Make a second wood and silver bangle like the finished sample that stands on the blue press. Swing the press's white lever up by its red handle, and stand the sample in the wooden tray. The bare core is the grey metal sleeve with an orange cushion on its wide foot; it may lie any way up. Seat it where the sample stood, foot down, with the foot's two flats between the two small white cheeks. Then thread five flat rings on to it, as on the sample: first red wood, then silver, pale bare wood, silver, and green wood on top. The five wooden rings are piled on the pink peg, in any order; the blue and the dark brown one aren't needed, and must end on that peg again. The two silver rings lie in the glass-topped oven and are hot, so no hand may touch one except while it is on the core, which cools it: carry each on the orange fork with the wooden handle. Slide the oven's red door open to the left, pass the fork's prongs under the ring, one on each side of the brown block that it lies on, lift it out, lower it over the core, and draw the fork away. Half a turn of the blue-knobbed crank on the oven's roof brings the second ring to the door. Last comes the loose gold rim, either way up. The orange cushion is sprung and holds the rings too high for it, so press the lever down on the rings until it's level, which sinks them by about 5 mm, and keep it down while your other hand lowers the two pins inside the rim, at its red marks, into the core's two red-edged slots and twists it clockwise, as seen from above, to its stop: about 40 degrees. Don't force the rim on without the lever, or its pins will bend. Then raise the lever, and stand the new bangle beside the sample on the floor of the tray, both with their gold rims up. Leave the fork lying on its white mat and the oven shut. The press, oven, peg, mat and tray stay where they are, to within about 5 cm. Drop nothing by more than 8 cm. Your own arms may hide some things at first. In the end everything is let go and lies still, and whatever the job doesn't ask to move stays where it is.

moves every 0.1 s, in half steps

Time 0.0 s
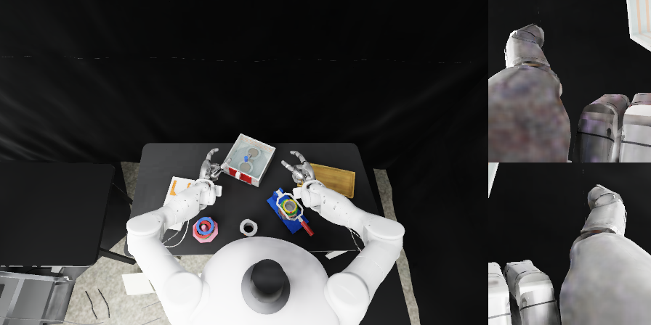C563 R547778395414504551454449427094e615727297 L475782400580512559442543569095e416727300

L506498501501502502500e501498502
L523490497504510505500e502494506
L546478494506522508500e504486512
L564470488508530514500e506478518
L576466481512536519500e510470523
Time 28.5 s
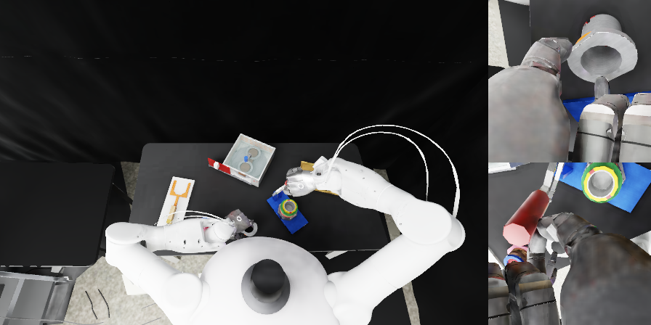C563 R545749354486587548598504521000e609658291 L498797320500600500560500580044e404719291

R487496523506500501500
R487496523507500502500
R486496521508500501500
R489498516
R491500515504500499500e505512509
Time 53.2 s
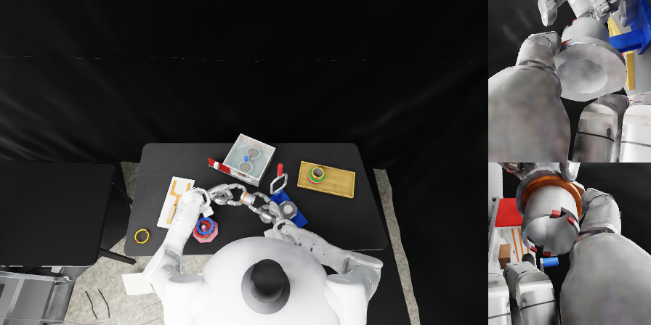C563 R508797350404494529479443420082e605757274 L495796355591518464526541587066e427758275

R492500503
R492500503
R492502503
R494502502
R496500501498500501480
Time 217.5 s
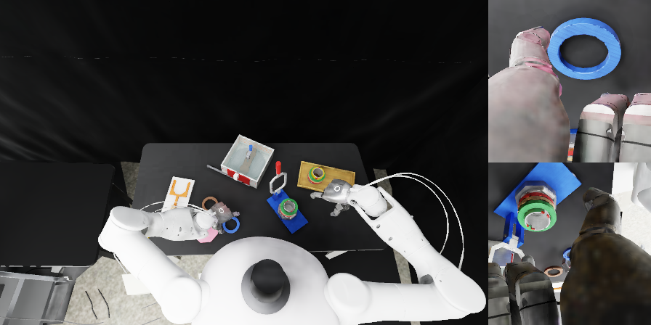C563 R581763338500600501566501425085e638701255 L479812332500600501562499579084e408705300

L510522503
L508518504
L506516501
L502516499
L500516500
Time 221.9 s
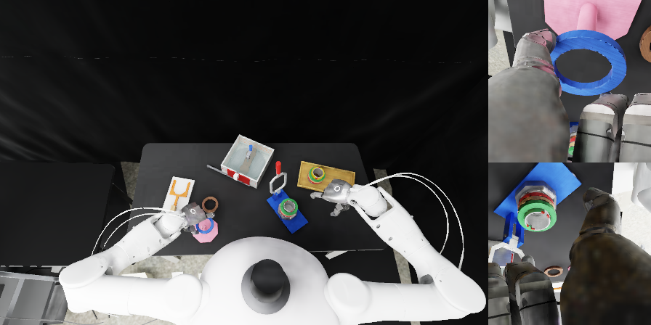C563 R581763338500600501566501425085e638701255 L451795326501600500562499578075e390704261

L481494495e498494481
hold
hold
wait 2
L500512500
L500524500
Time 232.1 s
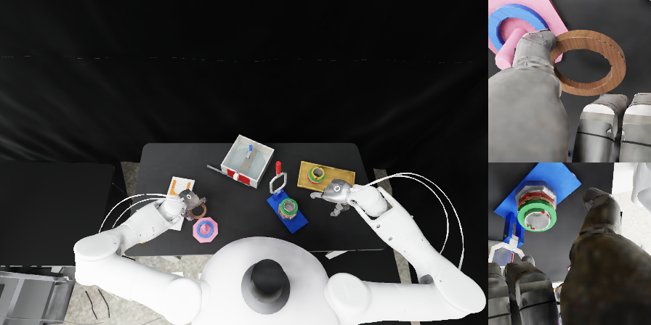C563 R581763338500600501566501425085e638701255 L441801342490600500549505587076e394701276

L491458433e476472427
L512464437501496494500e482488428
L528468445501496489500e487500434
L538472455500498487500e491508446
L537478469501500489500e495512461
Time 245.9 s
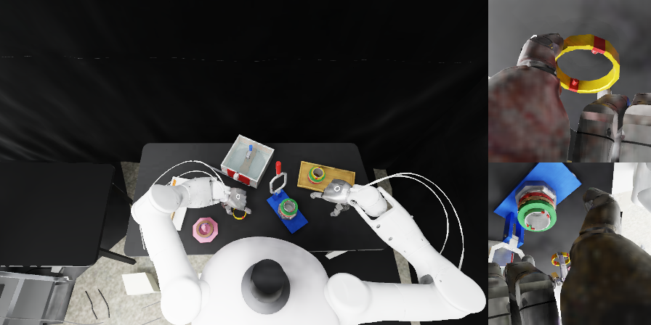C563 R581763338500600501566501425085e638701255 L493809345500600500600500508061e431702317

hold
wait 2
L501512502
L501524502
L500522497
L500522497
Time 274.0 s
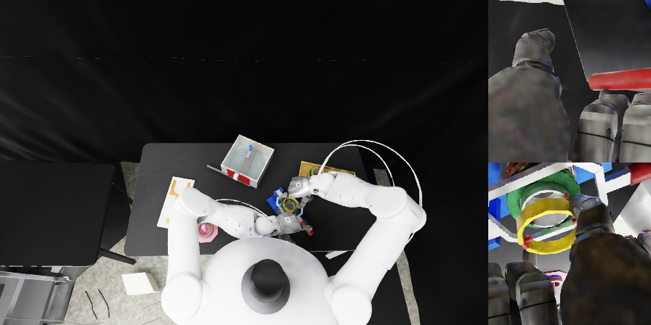C563 R553791350495599491589500455061e607684308 L558798314539591487575476561076e452718320

L499508498
L500508497
L502506499
L500506500
L499506498e492516493
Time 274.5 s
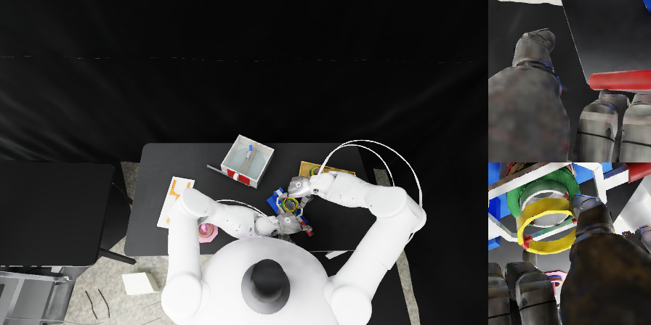C563 R553791350495599491589500455061e607684308 L558799314539591487576476561076e453720320

L500508497e492518493
L500506497
L499506498
L499508498
L500508497
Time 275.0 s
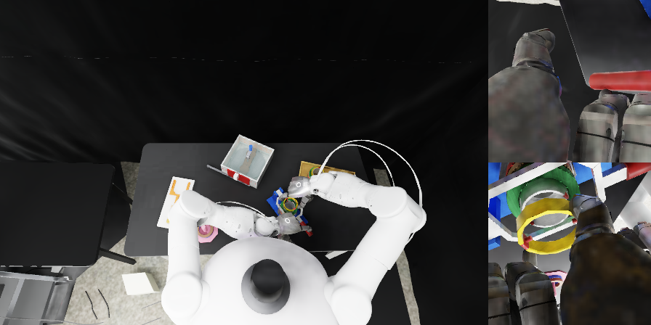C563 R553791350495599491589500455061e607684308 L559801314539591487575476561076e452722319

L500506497
hold
Le495510496
Le494508495
hold
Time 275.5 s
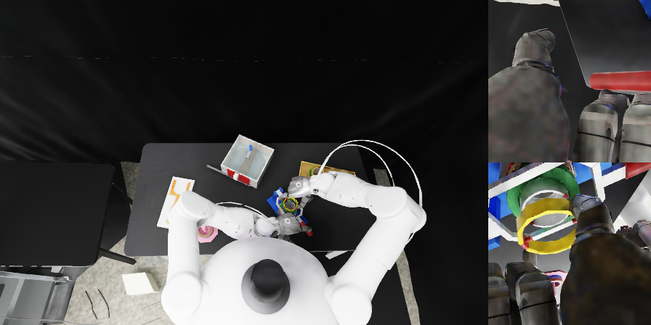C563 R553791350495599491589500455061e607685309 L559801314539591487575476561076e452723319

hold
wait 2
R500508500
R500514500
R500510500
R500510500500498500500
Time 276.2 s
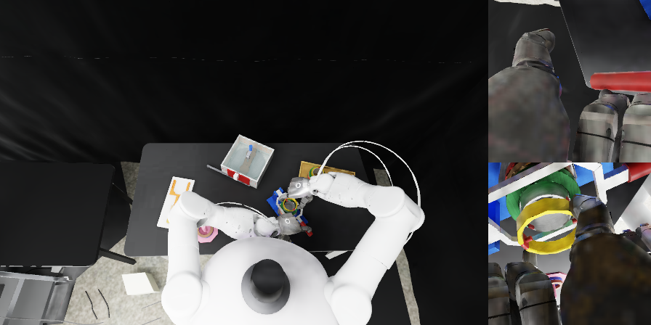C563 R553793350495599491589500455061e606686309 L559801314539591487576476561076e451724319

R501512502
R500512500
R500506500
hold
Re492494503
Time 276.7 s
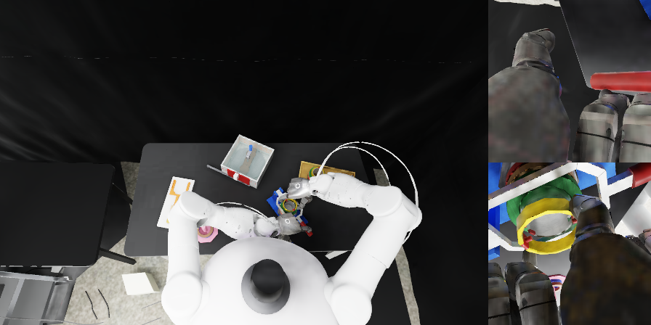C563 R553795350495599490590500456061e606687310 L559801314539591487576476561076e451724319

R500504500e491496505
R498504501
R500506500
R502508499
R502508499
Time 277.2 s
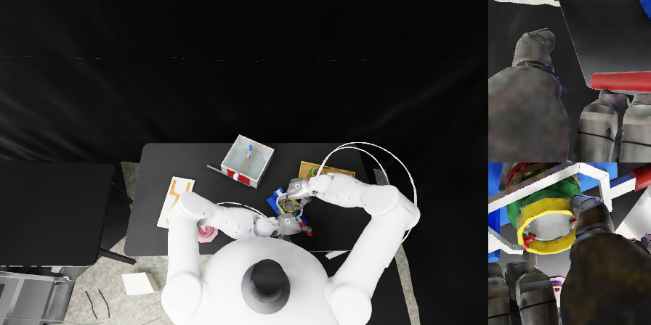C563 R553796350495599490590500456061e604687311 L559801314539591487576476561076e451724319

R500508500
R500508500
R500508500
R500506500
R502506499
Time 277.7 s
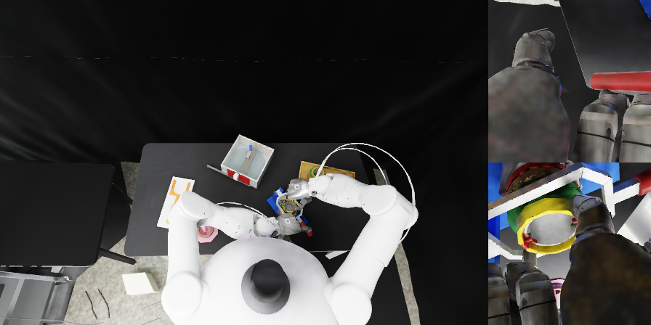C563 R553798350495599490590500456061e604689311 L559801314539591487576476561076e451724319

R502508499
R500506500e488496507
R500506500e488496507
R500506500
R502504499
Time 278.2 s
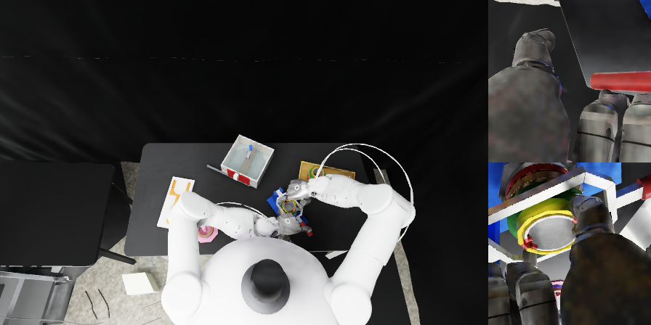C563 R553800350495599490590500456061e602689312 L559801314539591487576476561076e451724319

hold
hold
hold
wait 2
R500500500500512500500
R500500500500524500500
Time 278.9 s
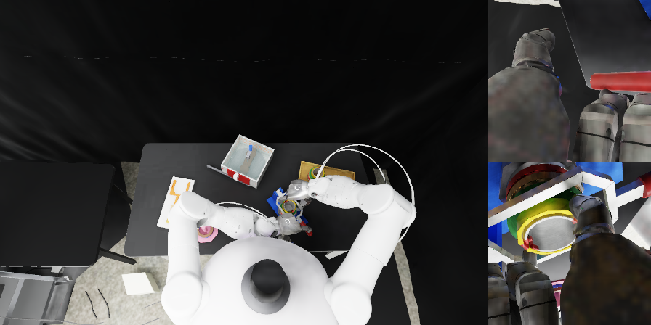C563 R553800350494599491587500450061e603689312 L559801314539591487576477561076e451724319

R502500499499526498500
R502498499500526500500
R502498499500526500500
R502498499500526500500
R500498497500528500500
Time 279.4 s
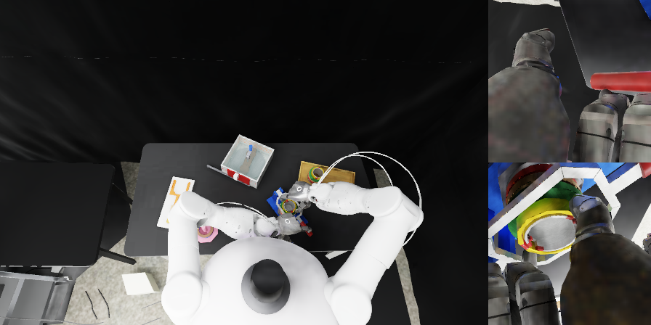C563 R553800349493599492571500430061e606687309 L559801314539591487576477561076e451724319

R500498497500528500500
R502498499500526500500
R502498499500526500500
R499500498500526500500
R499500498500524500500
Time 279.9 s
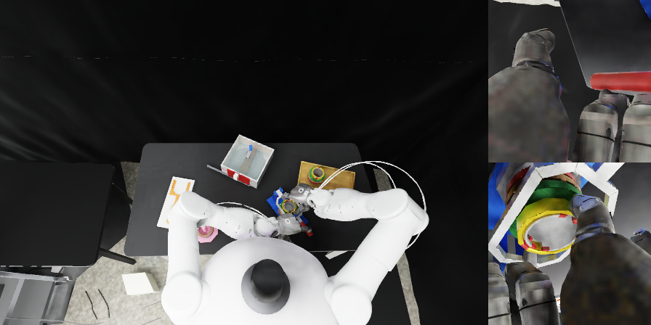C563 R554800348492599494551499414061e609686307 L559801314539591487576477561076e451724319

R499498498501520502500
R499498498501518502500
R500498500500518500500
R500500500500518500500
R497500500500510500500
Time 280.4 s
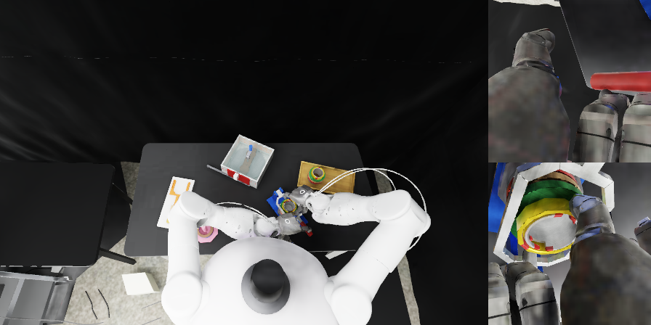C563 R554800348491599496537500407061e610687306 L559801314539591487576477561076e451724319

hold
R498498501501502502505
R498498501501500502505
hold
hold
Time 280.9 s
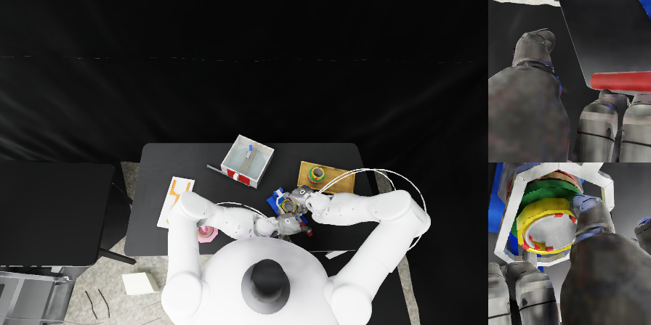C563 R554800348491599496536500407062e610687306 L559801314539591487576477561076e451724319

hold
hold
R498500501500500500508
R498500501500500500508
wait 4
R502488499
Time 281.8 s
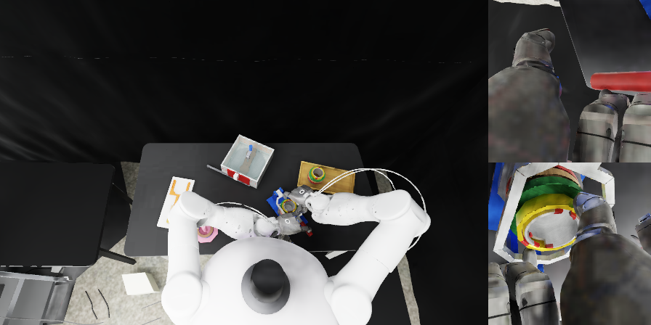C563 R553799348490599496536500407067e610686306 L559801314539591487576477561076e451724319

R502476499
R501472502
R500472500
R500472500
R501472502
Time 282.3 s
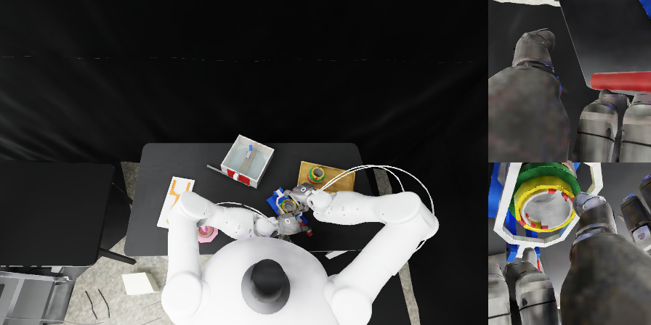C563 R553792348490599496536500407067e612682303 L559801314539591487576477561076e451724319

R501476502
R498488501
hold
hold
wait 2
L500492500
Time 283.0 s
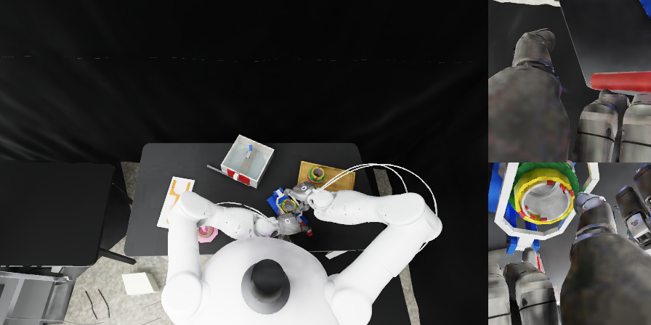C563 R553789348490599496536500407067e613680302 L558801314539591487576477561076e451723319

L500482500
L494478499
L489478496
L486476495
L486476495
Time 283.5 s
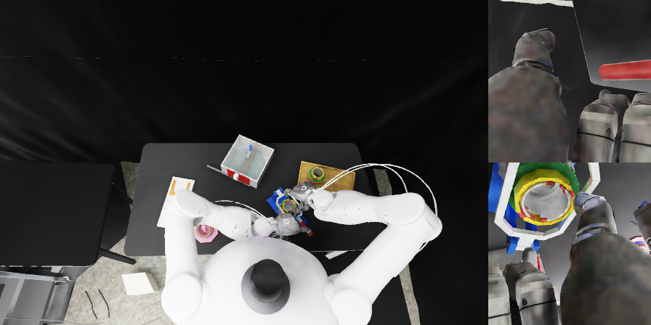C563 R553789348490599496536500407067e613680302 L556795312539591486576477561076e448720319

L490482497
L496492501
hold
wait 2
L481508515501498504500e491490502
L424526549499492516500e464466500
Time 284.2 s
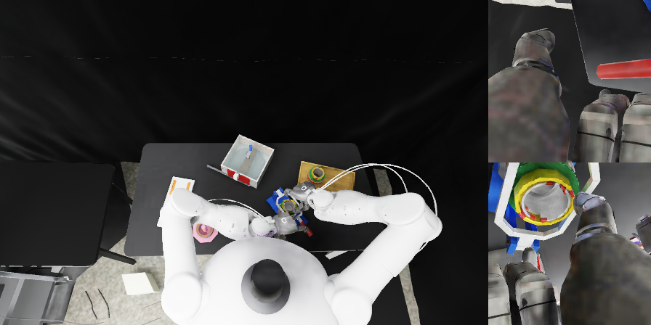C563 R553789348490599496536500407067e613680302 L551796315536592487576479562076e444716319

L354538586498484524500e432436494
L302534611498474527500e411416483
L278514615497466525500e403408467
L279490601495462519500e405410453
L305476576494462512500e416426444
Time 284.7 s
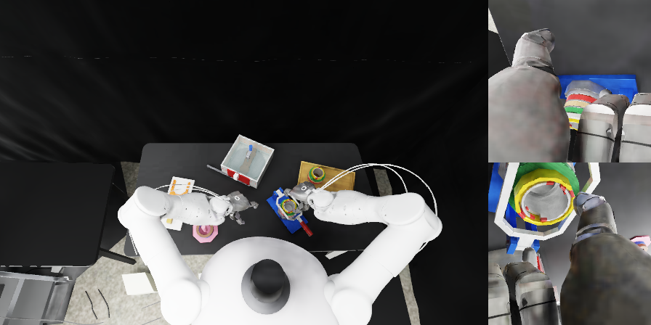C563 R553789348490599496536500407067e613680302 L496800341518598490557498582076e423696312

L352472547496468505500e434446448
L414480524498480501500e463470465
L471492508500492500500e487490487
L496498501
hold
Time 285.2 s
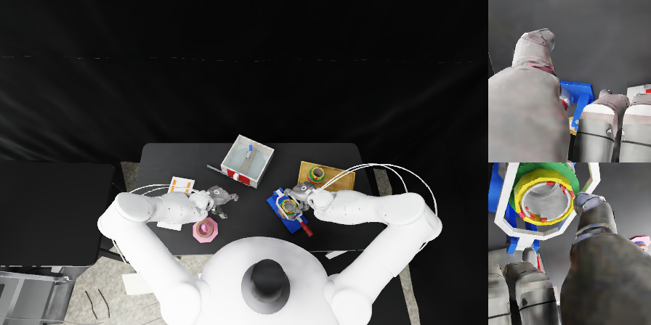C563 R553789348490599496536500407067e613680302 L481797345518598491547500588076e414689305

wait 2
R498500501501496502500e500500500
R493496501505484504500e498498501
R488492497512466506500e494494502
R485490491516450508500e492492503
R489492476515436506500e491492505
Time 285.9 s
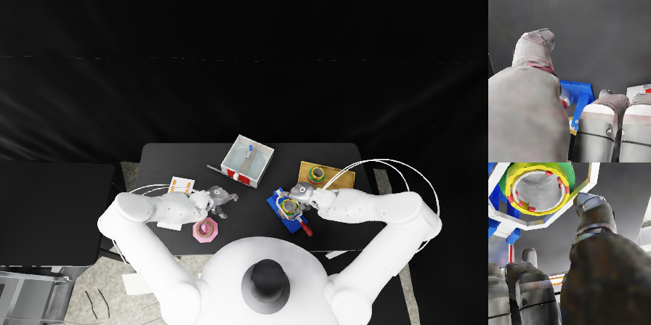C563 R551788346486599502563510423067e612679303 L480797345518598491547500588076e414689305

R498496458515426503500e489490506
R514500443513420500500e486488505
R536504432506416495500e486488505
R554508430503416490500e488490504
R568510434500424487500e490490503
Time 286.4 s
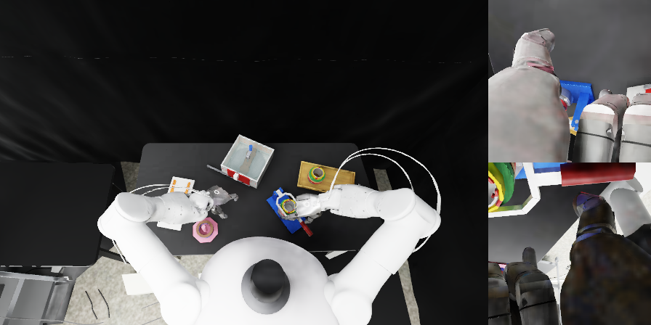C563 R559789329489599498599511489067e609676304 L480797345518598491547500588076e414689305

R573510443497436487500e490492503
R563506461497450490500e492494503
R540502479499470493500e496496501
R515500493500490497500e500498500
R503500498
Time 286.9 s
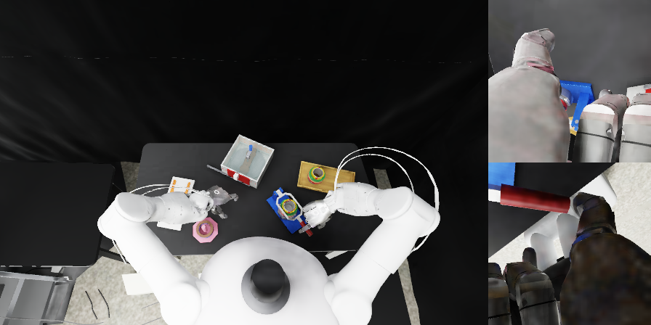C563 R570790322497600495598504520067e607675304 L480797345518598491547500588076e414689305

hold
hold
hold
R502512496500498500490
R501522492500498500490
R499526488
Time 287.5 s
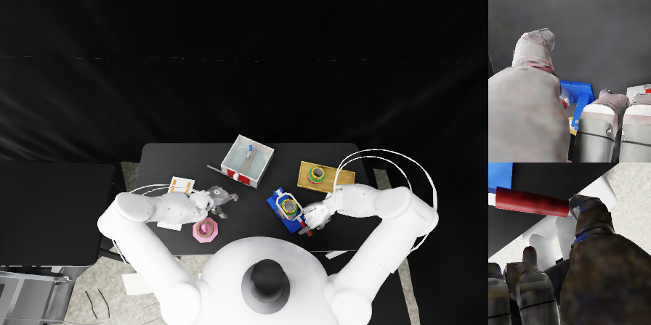C563 R570793321497600495598504520060e608677305 L480797345518598491547500588076e414689305

R501526489
R501520492
R499522496499500498493
R500526497499500498493
R502528499
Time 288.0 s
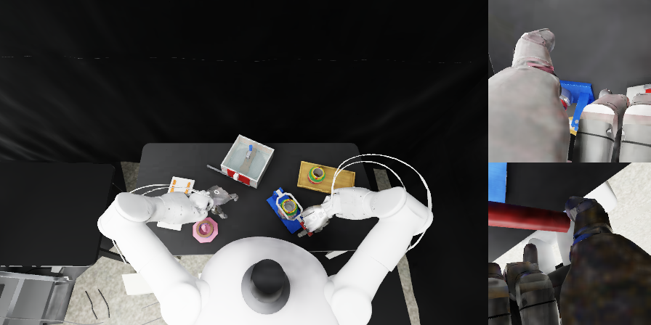C563 R570800319497600494598504520053e608682307 L480797345518598491547500588076e414689305

R502520499
R500520497500500500493
R500526500500500500493
R502528499
R502518499
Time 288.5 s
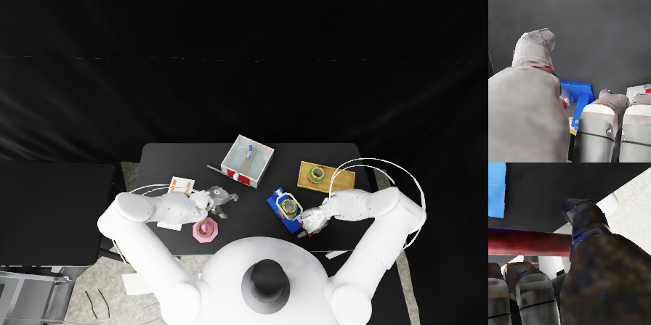C563 R570806319498600494598504520046e607687309 L480797345518598491547500588076e414689305

R499506498500500500477
R500502500500500500477
R502502499500498500494
hold
hold
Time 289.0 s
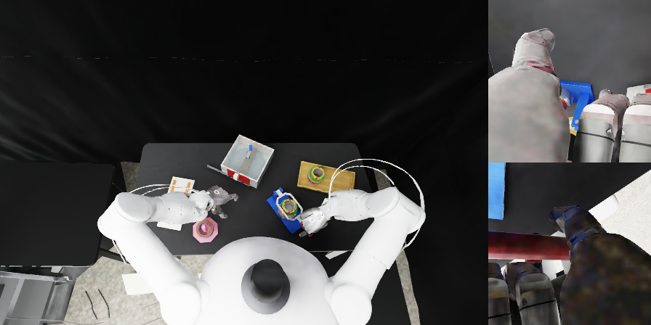C563 R570806319497600495598504520021e607688309 L480797345518598491547500588076e414689305

hold
hold
R500500500500500500478
R500500500500500500478
hold
hold
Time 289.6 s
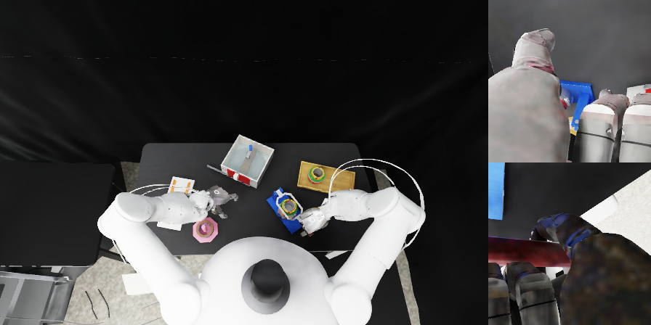C563 R570806319498600494598504520000e607688309 L480797345518598491547500588076e414689305

hold
R498488501
R498476501503500500500
R501472502506500501500
R501472502
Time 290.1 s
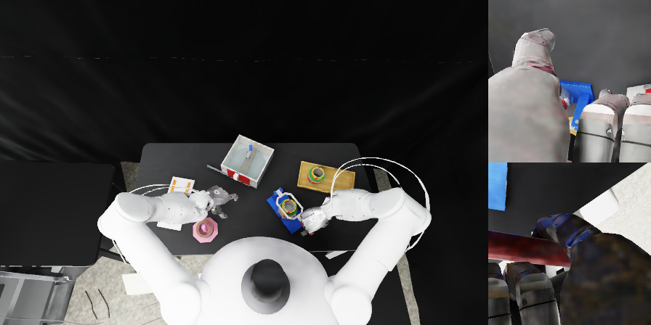C563 R570802319497600497598504520000e609684307 L480797345518598491547500588076e414689305

R501472502503500500500
R500472500504500502500
R500480500
R500480503503500500500
R498474504504500499500
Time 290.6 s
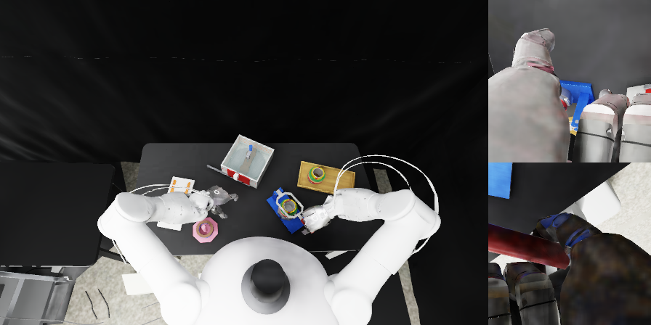C563 R569795320496600500598504521000e610678303 L480797345518598491547500588076e414689305

R498472504504502499500
R498472504504502502500
R498472504504500502500
R498474504504500499500
R498482504
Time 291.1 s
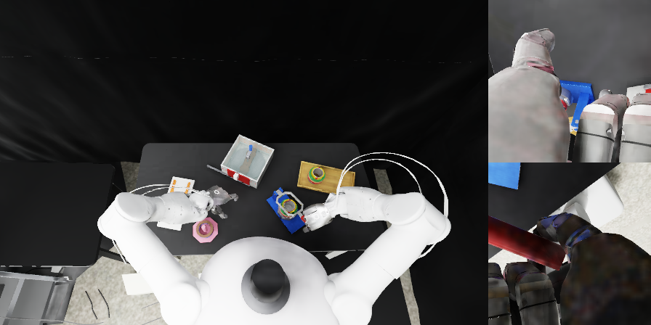C563 R569788321496600503598503520000e612673299 L480797345518598491547500588076e414689305

R496480505504500502500
R498476507
R496474508506500501500
R496474508
R495474509506500501500
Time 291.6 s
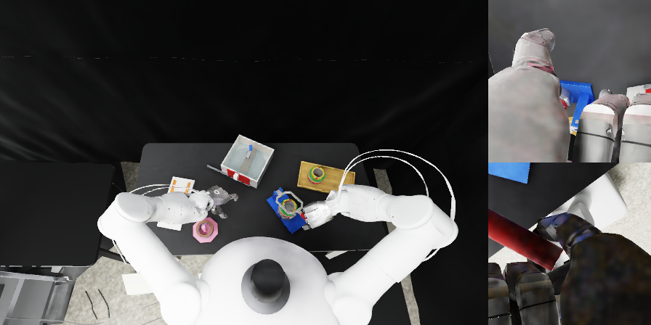C563 R567781322495600507598504520000e612668296 L480797345518598491547500588076e414689305

R495474509
R498482507503500500500
R498482507506500501500
R495478509
R493476513506502501500e491480492
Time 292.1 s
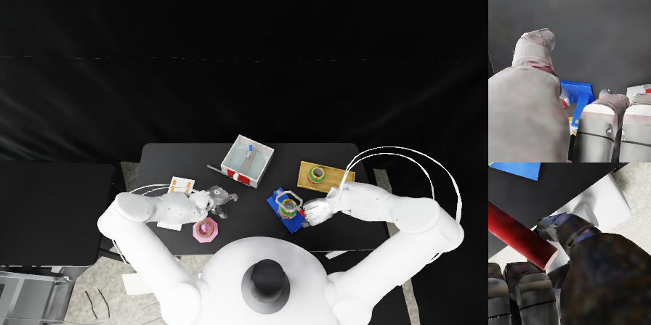C563 R566776324494599511598504520000e612664293 L480797345518598491547500588076e414689305

R493476513506500501500
R493474513506500501500
R493474511506500501500
R496484508
R495484509504500502500
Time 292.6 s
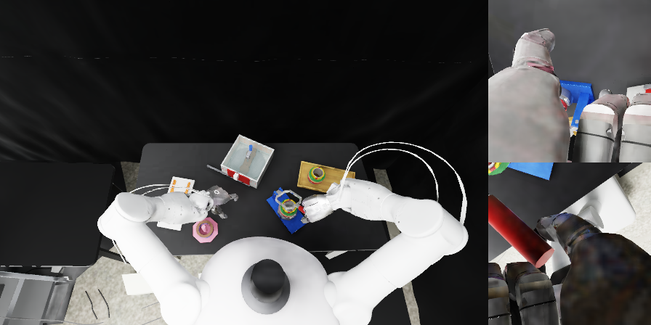C563 R564770327493599516598504520000e610660291 L480797345518598491547500588076e414689305

R491480515506500501500
R489478516506502501500
R491478515506502501500
R491478515506500501500
R491478515506500501500
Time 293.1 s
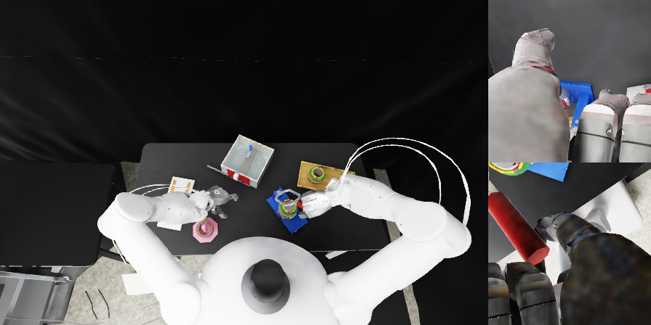C563 R562764331492598521598504520000e610657289 L480797345518598491547500588076e414689305

R493486511506500501500
R493486513506500501500
R491482517506500501500
R489482519506500501500
R488482517506502501500
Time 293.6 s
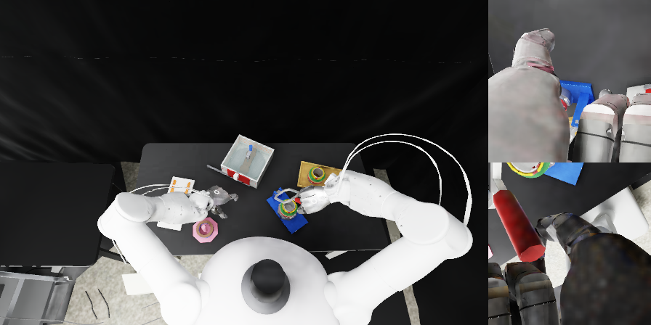C563 R559760335491596526598503520000e609656288 L480797345518598491547500588076e414689305

R488482517507502502500
R489482519507500502500
R493488513
R493488513506500501500e508504497
R489486519507500499500e509506495
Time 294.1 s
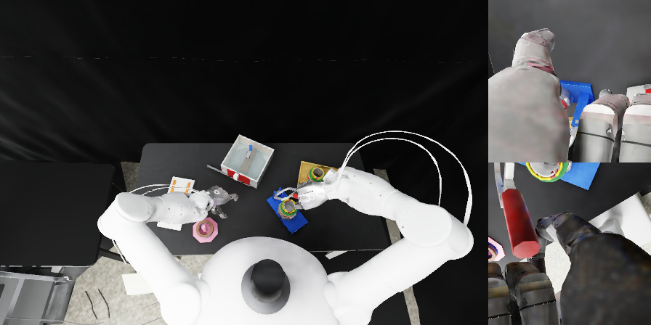C563 R556756339490595531598503520000e609655287 L480797345518598491547500588076e414689305

R488486520506502501500
R488486520507502502500
R488486520508500501500
R488486520506500501500
R491490515504500502500
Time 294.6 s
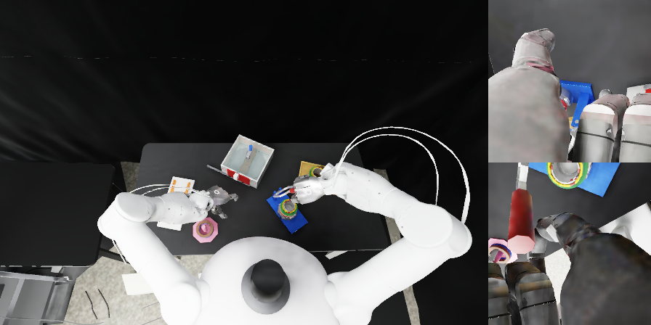C563 R553752344489592537598504520000e608655287 L480797345518598491547500588076e414689305

R491492515506500501500e508508501
R488490520507502499500e508510504
R486492521507502502500
R487492523507500502500
R487490523507500499500
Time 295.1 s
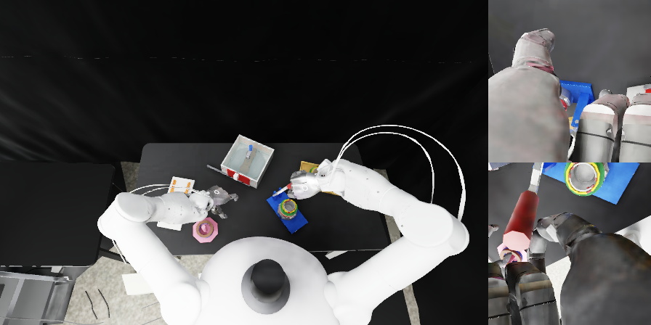C563 R549749350488590542598503520000e609657289 L480797345518598491547500588076e414689305

R486490521508500501500
R491494515
R489496516504502502500
R486496521506502501500e506512508
R487496523507500499500e506514508
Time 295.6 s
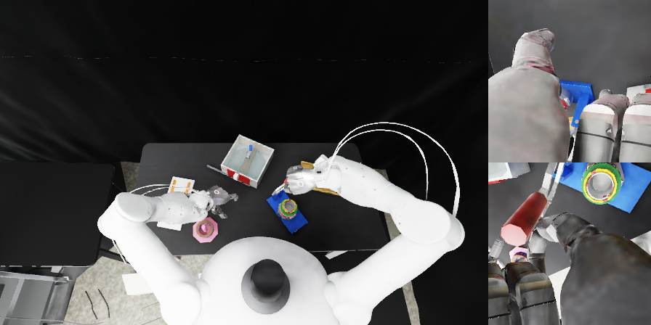C563 R545748355488587548598503520000e608658291 L480797345518598491547500588076e414689305

R487496523508500501500
R487494523507500502500
R486496521507500502500
R489498516
R489498516506502501500
